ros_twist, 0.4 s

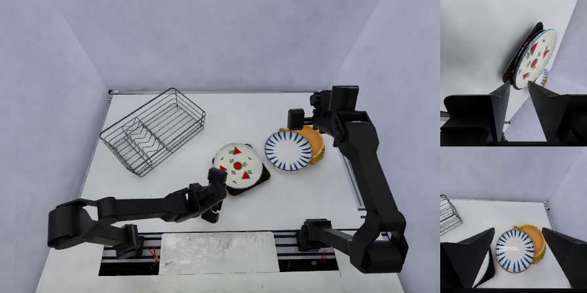R 353 -302 297, 78 2 -63, 3 -100 1, 85. L 174 -16 90, 54 -50 -68, 70 -20 69, 31. Camera -103 3 852, 52 -1 -85, -2 -100 0

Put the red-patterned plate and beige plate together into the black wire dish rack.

right_twist: {linear: {x: 0.000, y: 0.000, z: 0.000}, angular: {x: 0.00, y: 0.00, z: 0.00}}
right_gripper: {position: 0.085}
left_twist: {linear: {x: 0.009, y: -0.010, z: -0.016}, angular: {x: 0.01, y: 0.01, z: 0.01}}
left_gripper: {position: 0.031}
